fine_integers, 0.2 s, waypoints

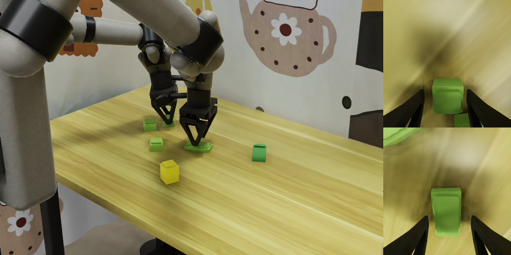R 496 -36 29, 0 0 -100, 95 31 0, 47. L 557 113 22, 10 -13 -99, -79 -61 0, 47. Camera -566 -865 685, 71 57 -42, 63 -78 0
49621,-3577,2899,-18401,-25455,-51,4654,55737,11314,2249,27484,-13427,2291,4681

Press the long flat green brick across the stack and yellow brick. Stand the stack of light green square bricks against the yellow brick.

49160,-3656,1338,-18426,-25312,120,4353,55651,11128,1489,27411,-13343,2263,4417
